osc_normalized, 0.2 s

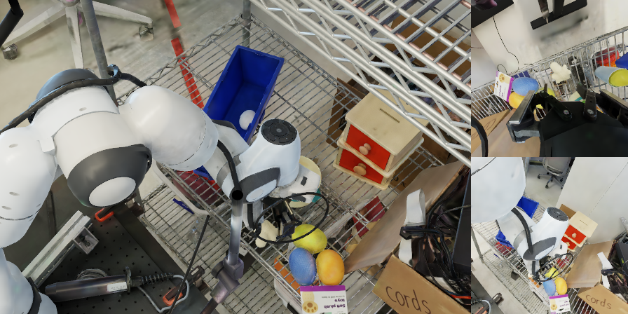R 577 -125 76, -1 -5 -100, 26 96 -5, 74. Camera 84 -610 1439, 33 42 -85, 79 -61 0

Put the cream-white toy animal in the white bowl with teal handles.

[0.000, 0.000, 0.000, -0.001, -0.004, 0.002, -0.69]
